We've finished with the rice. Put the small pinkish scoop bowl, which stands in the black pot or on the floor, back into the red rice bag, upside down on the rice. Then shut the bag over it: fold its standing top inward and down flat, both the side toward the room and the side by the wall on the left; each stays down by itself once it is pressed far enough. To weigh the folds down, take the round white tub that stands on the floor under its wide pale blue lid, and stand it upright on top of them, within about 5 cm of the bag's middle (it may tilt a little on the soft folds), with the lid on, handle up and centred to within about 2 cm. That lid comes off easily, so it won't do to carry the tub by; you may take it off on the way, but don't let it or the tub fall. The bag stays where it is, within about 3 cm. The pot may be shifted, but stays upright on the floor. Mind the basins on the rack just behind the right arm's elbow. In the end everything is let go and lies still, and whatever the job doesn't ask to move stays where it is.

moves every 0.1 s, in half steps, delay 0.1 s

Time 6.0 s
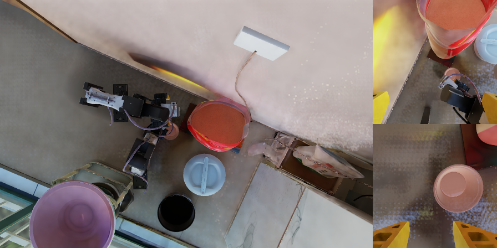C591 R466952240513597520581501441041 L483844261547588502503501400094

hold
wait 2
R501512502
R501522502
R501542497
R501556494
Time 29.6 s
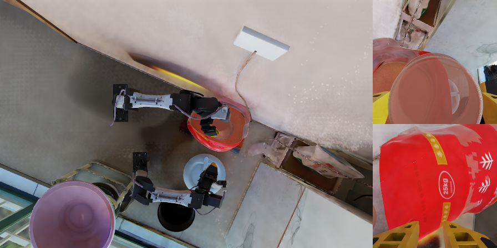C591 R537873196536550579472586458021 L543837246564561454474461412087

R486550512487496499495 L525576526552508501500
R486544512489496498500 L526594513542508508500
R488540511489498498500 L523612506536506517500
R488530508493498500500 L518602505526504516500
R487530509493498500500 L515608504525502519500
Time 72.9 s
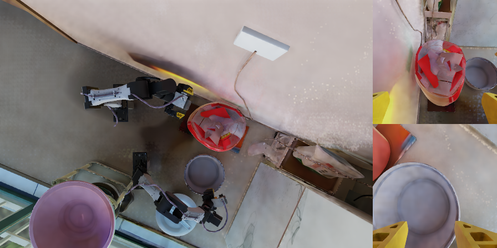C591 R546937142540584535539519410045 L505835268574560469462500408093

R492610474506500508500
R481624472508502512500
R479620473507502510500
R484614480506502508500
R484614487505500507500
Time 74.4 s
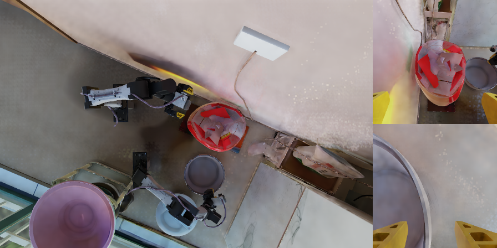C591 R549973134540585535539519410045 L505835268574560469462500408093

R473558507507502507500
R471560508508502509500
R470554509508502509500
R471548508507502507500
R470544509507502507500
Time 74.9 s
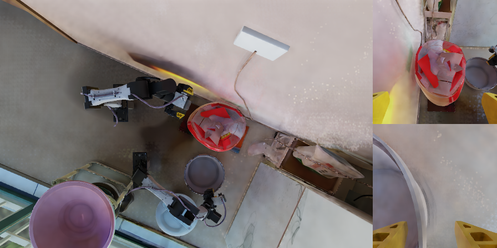C591 R549975134540585535539518410045 L505835268574560469462500408093

R470542509507502507500
R468544510508502509500
R468544510508502509500
R472536509507502507500
R486520507505502504500
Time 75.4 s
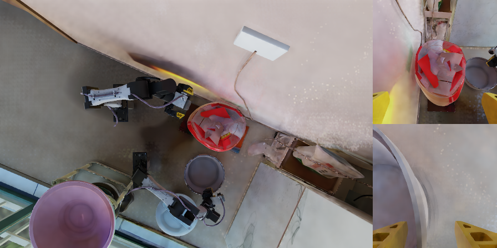C591 R546979135538585536538521410045 L505835268574560469462500408093

R496504505
R499498503
R499500503
hold
hold
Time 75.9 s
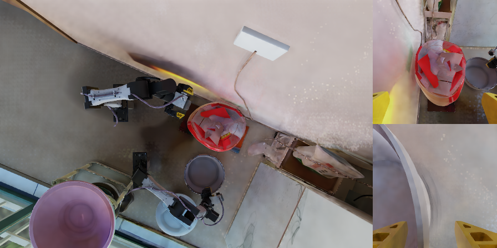C591 R545981135538585537538522410045 L505835268574560469462500408093

R498500501501500502460
R498500501501500502460
R498500501500500500481
R499502498498500501495
R497502499498500501495
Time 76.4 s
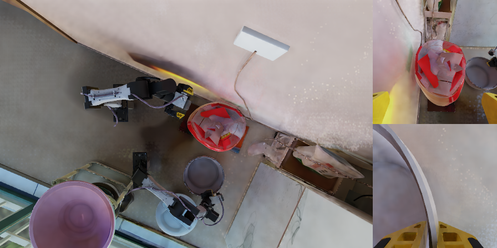C591 R545980135538585538538523410006 L505835268574560469462500408093

R497502499498500501495
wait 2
R497486499
R497470499
R496440498
R499408496
R514362488
R531322478498500487495
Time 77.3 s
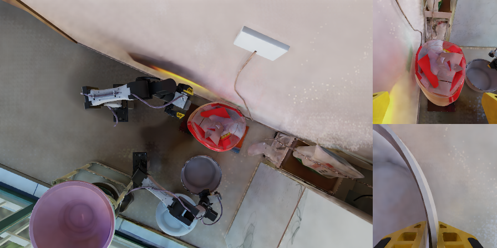C591 R540978137532587538536526411006 L505835268574560469462500408093

R541348474496500483495
R534346479497500482495
R516346491501500487495
R509326499502502489495
R520356494499502484495
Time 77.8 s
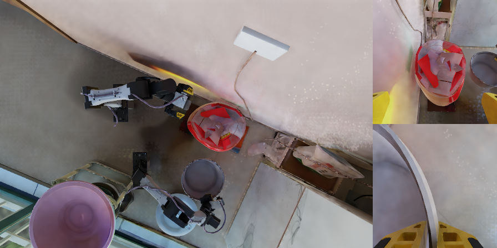C591 R542955135531587537536526410006 L505835268574560469462500408093

R520348494497504482495
R504346502502506489495
R495326511503510491495
R508356502500510486495
R507350503499512484495
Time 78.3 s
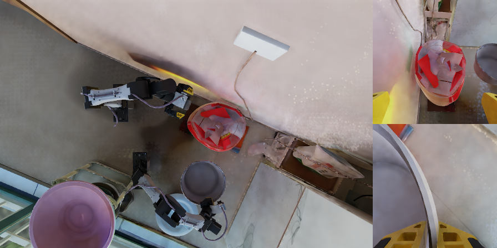C591 R541931135534587536535523409006 L505835268574560469462500408093

R494348512503512491495
R490328517502514492495
R508352504497512485495
R516340501494512480495
R506336520499514484495
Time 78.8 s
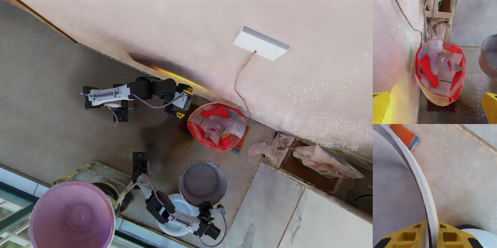C591 R538910136535587534530524408006 L505835268574560469462500408093

R498320536500516486495
R510348525497512482495
R516350547496512481495
R512356574500512486495
R513358610502514489495
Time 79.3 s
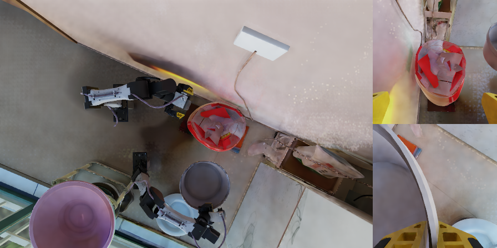C591 R536887141537588530522523405006 L505835268574560469462500408093

R516380586501512484495
R515384592501516484495
R513410589502516489495
R514420597503516491495
R515424602504514488495
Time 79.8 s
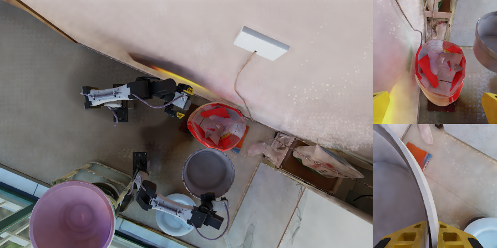C591 R538876158539588527518521404006 L505835268574560469462500408093

R511432575504514488495
R507442573504514488495
R509452579505514489495
R512454594505512489495
R501460579506510491495
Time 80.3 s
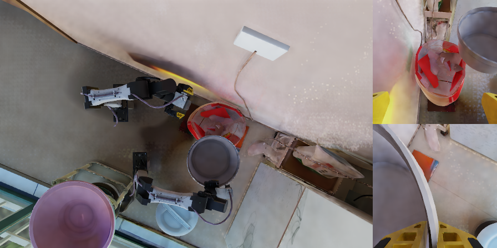C591 R543872173542588523513520403006 L505835268574560469462500408093

R502460577506512491495
R503460578504514492495
R507458590503514491495
R504458575506510491495
R509458572506512488495
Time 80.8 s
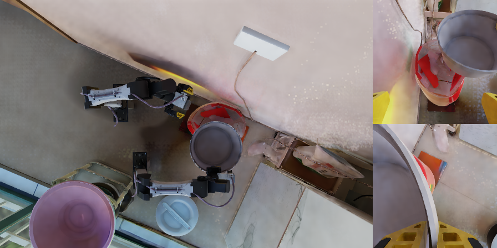C591 R545872189541589521510519402006 L505835268574560469462500408093

R515458575506514488495
R520458586505514489495
R518460575506510491495
R521478568506512491495
R521492568506512491495
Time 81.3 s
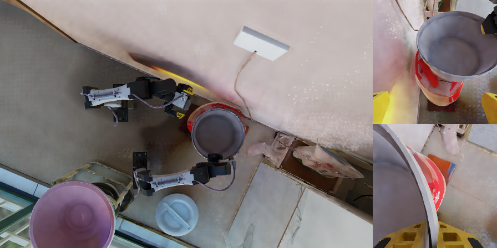C591 R547872205543588519506518402006 L505835268574560469462500408093

R522500574505512489495
R514498559507510493495
R506510533507508495495
R501520512505508497495
R497526507503506498495
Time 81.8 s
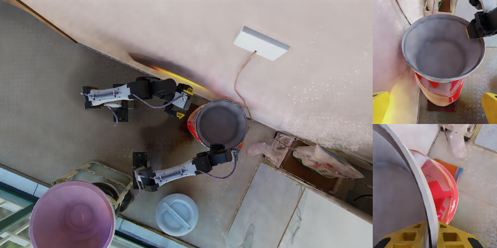C591 R550876214546587519503519402006 L505835268574560469462500408093

R495520506503504498495
R496508508504502495495
R496502508504502495495
R496498508504502495495
R495496506
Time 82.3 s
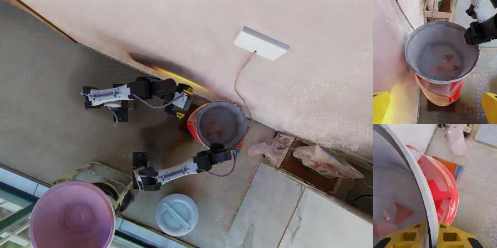C591 R550884214546587518501519402006 L505835268574560469462500408093

R493496507
R492498506
R490496507
R489492505
R489492505
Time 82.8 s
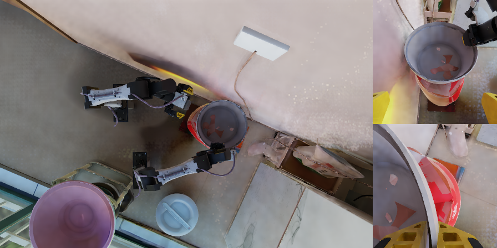C591 R551886214547586519501521402006 L505835268574560469462500408093

R489492505
R489492505
R488492504
R491492504
R492490506
R495490506
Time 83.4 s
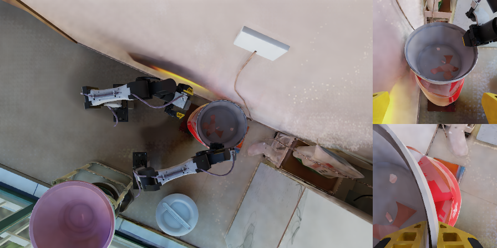C591 R550886214547586519500522402006 L505835268574560469462500408093

R496492505
R497492502
R497492499
R500492500
R502494499
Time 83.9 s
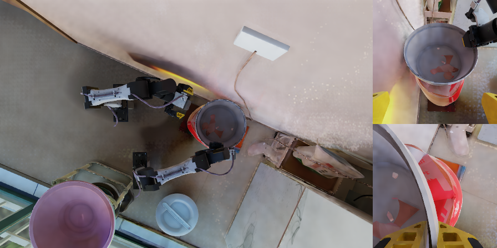C591 R549885215547586519501521402006 L505835268574560469462500408093

R502494499
R502494499
R502494499
R502494499
R502496499
R503496501
hold
R503498501
R503498501
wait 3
R503496501499500498539
R502496499499500498539
R503492501500500500523
R503492501
R503478501
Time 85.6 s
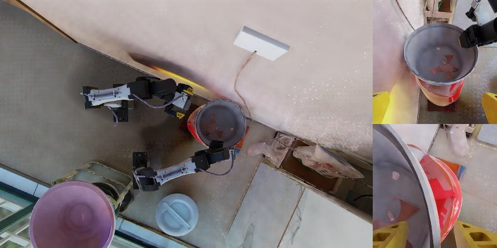C591 R549885215547586519501521402043 L505835268574560469462500408093

R503466501
R504442495
R502426492
R490440468
R478462444
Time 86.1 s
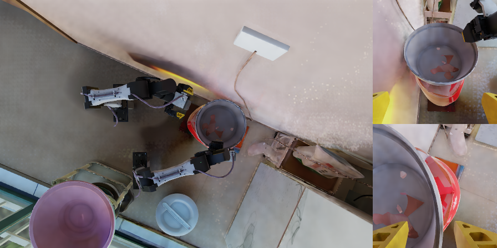C591 R548875214547586519501521402043 L505835268574560469462500408093

R467482428
R457502418498500504505
R453516421497498507505
R451524422498496508500
R464522445500496507500
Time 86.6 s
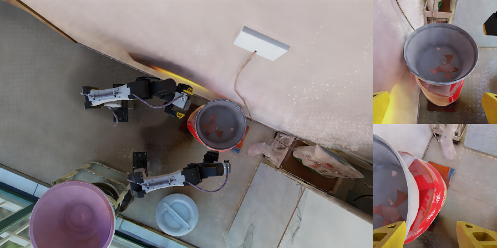C591 R541868200551584518500521402048 L505835268574560469462500408093

R468526444500498507500
R468532437500502507500
R464536420498506508500
R475528442499504506500
R478530444498506504500
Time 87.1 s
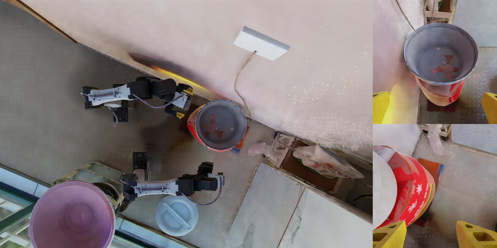C591 R534869185551585515496519402048 L505835268574560469462500408093

R478538437498508504500
R476544419498514504500
R482538439499510506500
R479538442499508506505
R477542436499510503505
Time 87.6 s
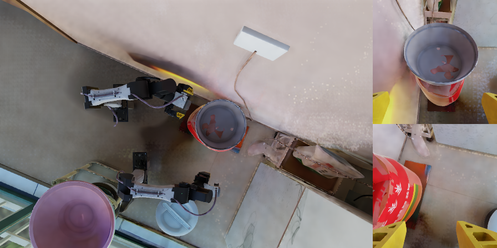C591 R531872173553584509489517402049 L505835268574560469462500408093

R470548421498514504500
R476540444499510506500
R475540447499510506500
R472544439499512503500
R465552425498516504500
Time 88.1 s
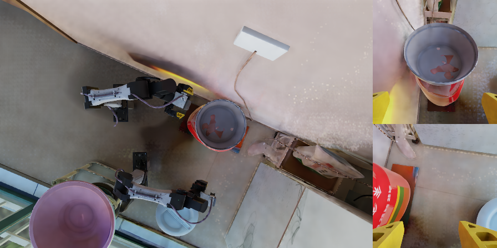C591 R527876160555584502480515403052 L505835268574560469462500408093

R472544446501510504500
R470546450502510506500
R467550445501512504500
R459556434499516506500
R467548452502510506500
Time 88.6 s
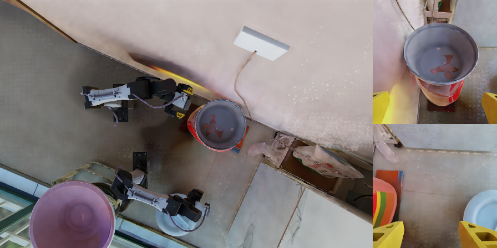C591 R521882147555583493470513406052 L505835268574560469462500408093

R465550453502510506500
R462554449501512504500
R453562440499516506500
R462552459502512506500
R460552460502512506500
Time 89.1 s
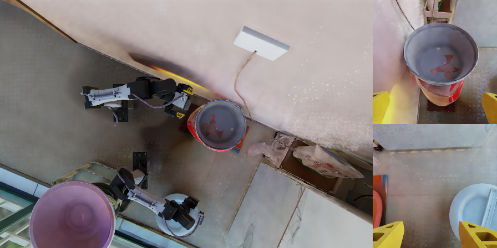C591 R514889134554583485459510409052 L505835268574560469462500408093

R455556453501514504500
R445566446499518506500
R456556465502512506500
R456558468503512508505
R451562461502514506505
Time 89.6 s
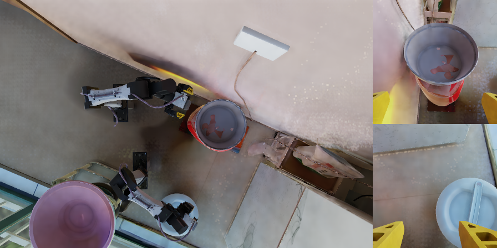C591 R507895126552582477451507413053 L505835268574560469462500408093

R441574453503518508500
R451568471504512509500
R450572474505512511500
R445580470505514511500
R434588465507518510500
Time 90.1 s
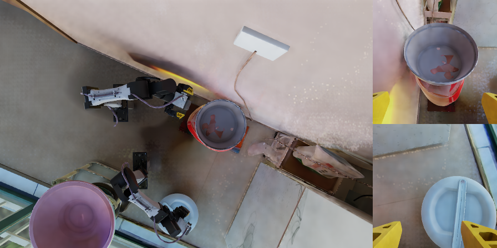C591 R500901117551580468442504418057 L505835268574560469462500408093

R444580478508514512500
R451574485510512510500
R458566488507510510500
R455566492508510509500
R459564497510508510500
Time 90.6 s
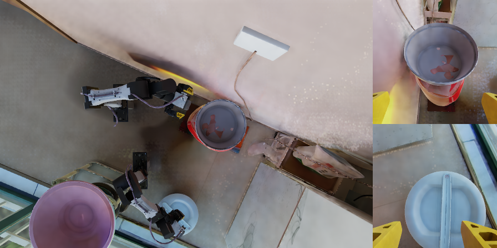C591 R492909110547580462435501424057 L505835268574560469462500408093

R462560497510508510500
R467554498508506509500
R467552501510506508500
R468552503510506508500
R471552503510506508500
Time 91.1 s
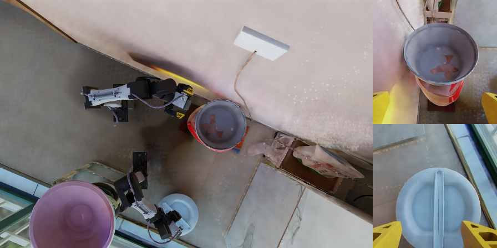C591 R489913107544580460433500426057 L505835268574560469462500408093

R472552505510506508500
R474548508510506508500
R478544510510504508500
R479540512510504508500
R480540509510504508500
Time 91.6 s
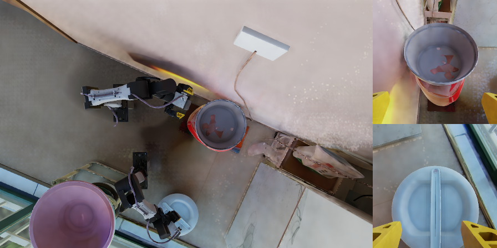C591 R487915106544580459431500427057 L505835268574560469462500408093

R481540511510504508500
R481540511512504506500
R484530509509502506500
R491516504
R495508503
R497504502
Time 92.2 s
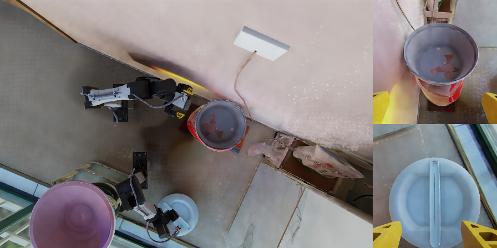C591 R485919107541583461430501428057 L505835268574560469462500408093

hold
hold
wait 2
R503512498
R505524494
R510548490
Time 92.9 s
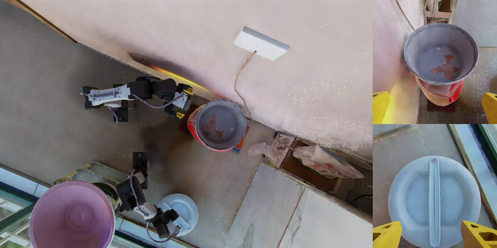C591 R485921107540583462431501428057 L505835268574560469462500408093

R512566489
R513580491
R514584493
R515574494
R512574496
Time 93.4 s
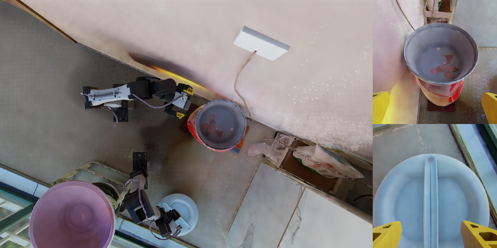C591 R487937103540583461430500428057 L505835268574560469462500408093

R514576495
R515574497
R513552498
R515536494
R520526486495500496500
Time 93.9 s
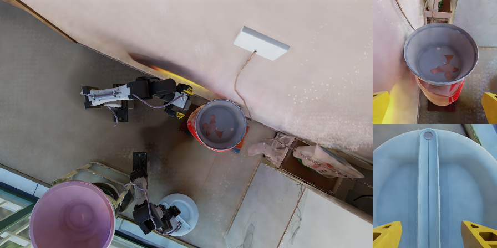C591 R486951103539585463430501429057 L505835268574560469462500408093

R519528489
R519526492
R519520492
R521514488
R519510489
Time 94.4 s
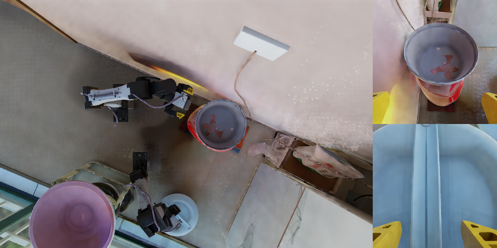C591 R486958103539584463430500429057 L505835268574560469462500408093

R519510489
R519510489
R519510489
R519504489
R519498489
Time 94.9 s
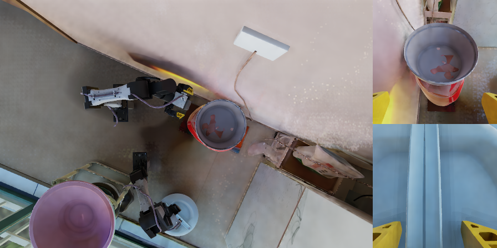C591 R486961103539584463430500429057 L505835268574560469462500408093

R519494489
R519494489
R519494489
R514496493
R508498497
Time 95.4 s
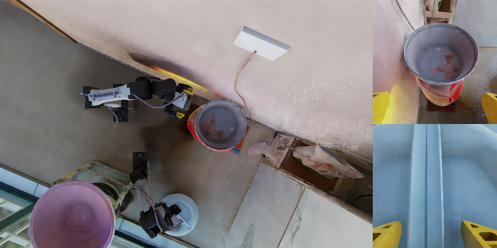C591 R488961102540583462430500428057 L505835268574560469462500408093

hold
hold
hold
hold
R502500499500500500460
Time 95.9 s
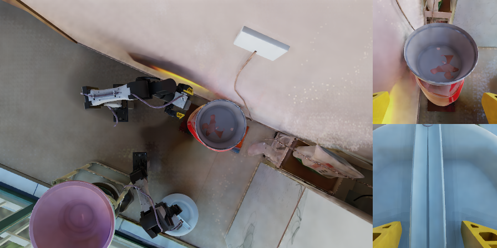C591 R489961102540583462430501429057 L505835268574560469462500408093

R502500499500500500460
R500500500500500500465
R500500500500500500475
R500500500500500500475
R500500500500500500475
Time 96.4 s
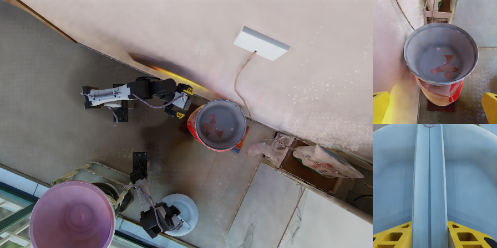C591 R489961102540583461430501429026 L505835268574560469462500408093

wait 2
R500486500
R500472500
R508444504500498500490
R517420507499496498490
R545394512494490495490
R569378518491486494490
R575370531493482493490
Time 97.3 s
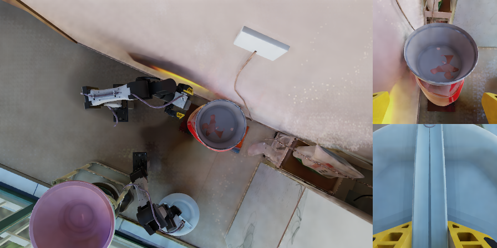C591 R492952106539586466433501426026 L505835268574560469462500408093

R574366534492482491490
R568360531488482489490
R564354533486480487490
R557352541489476488490
R552352547489476488490
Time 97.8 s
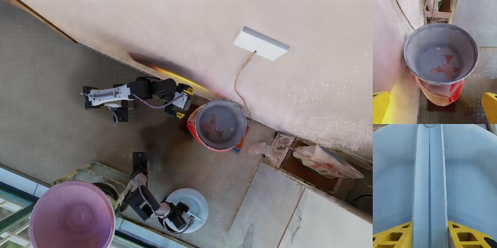C591 R504928120542587475447502415026 L505835268574560469462500408093

R551350550488474486490
R553348551490472485490
R551348552490472485490
R552350557491472484490
R551350562491470484490
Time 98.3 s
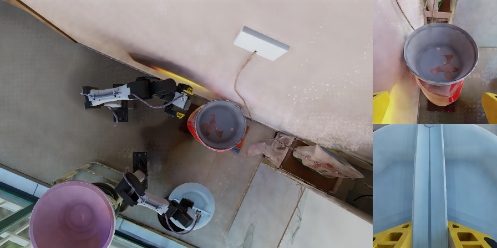C591 R511906132546587482461502408026 L505835268574560469462500408093

R547350565491470484490
R546352570493468483490
R548356576493468483490
R546364587494468485490
R543372594497468485490
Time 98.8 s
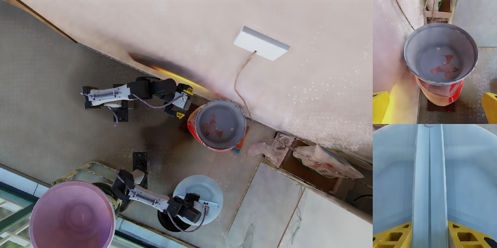C591 R519883147549587491480501402026 L505835268574560469462500408093

R536394587497472485490
R531416576498480487490
R525436571500484493490
R516454547499490496490
R517458546499492496490
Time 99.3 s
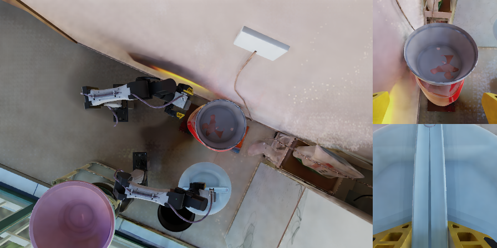C591 R526867166554584501500501400026 L505835268574560469462500408093

R517458556499492496490
R523454572500490493490
R516460552502494492490
R515466550501496494490
R515470557499496496490
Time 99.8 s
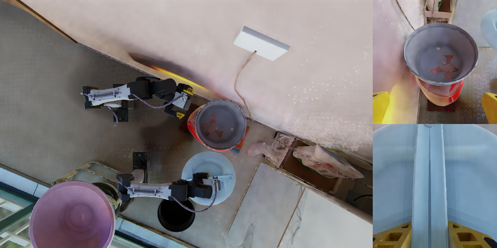C591 R530863179554584506509501400026 L505835268574560469462500408093

R522470574501492494490
R515472553501496494490
R513476550501496494490
R514478556501496494490
R520480574501492494490
